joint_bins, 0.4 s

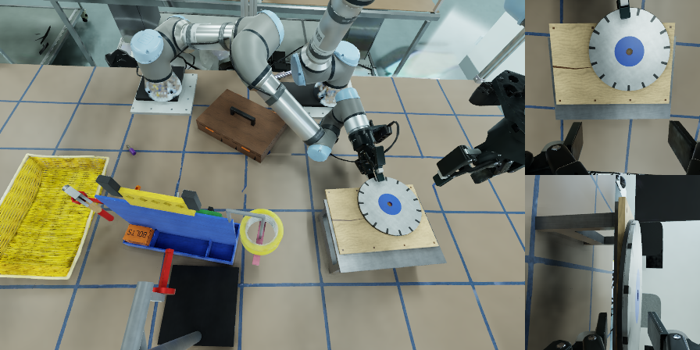R joints 152 -19 53 -197 -137 -78, 496 418 140, 94 24 -23, 22 5 97, 39. L joints -74 -110 -57 -103 90 191, 641 413 412, 0 0 -100, -8 100 0, 76. Camera 860 13 813, -48 5 -87, 1 100 5

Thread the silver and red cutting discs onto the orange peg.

127 129 126 129 129 128 113 128 128 128 128 128 128 221
